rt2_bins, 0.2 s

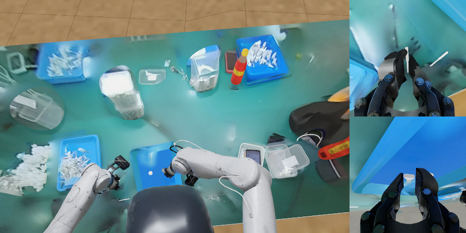R 445 0 42, 12 32 -94, -75 65 13, 19. L 396 255 51, 12 -12 -98, -70 -71 0, 2. Camera 75 -23 1335, 46 -2 -89, -6 -100 -1

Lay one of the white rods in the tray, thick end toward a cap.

0 130 131 123 119 108 144 255 128 128 128 128 128 128 255
